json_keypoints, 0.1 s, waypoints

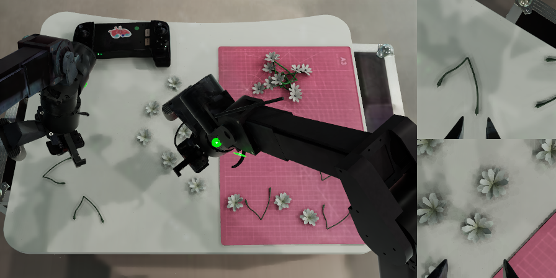R 346 -8 62, 26 23 -94, 65 -76 0, 42. L 349 263 58, -16 30 -94, 88 47 -1, 17. Camera 0 -4 845, 42 -2 -91, -2 -100 1
{"right": {"points": [314.1, -35.4, 174.2, 325.6, 15.3, 61.8, 365.8, -31.5, 61.7]}, "left": {"points": [368.9, 227.9, 171.1, 365.5, 272.1, 58.0, 332.8, 254.7, 58.3]}}

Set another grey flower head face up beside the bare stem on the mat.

{"right": {"points": [315.7, -27.5, 169.2, 326.4, 23.3, 56.6, 367.4, -24.2, 56.5]}, "left": {"points": [368.3, 228.5, 170.4, 365.5, 272.8, 57.3, 331.9, 254.8, 57.5]}}
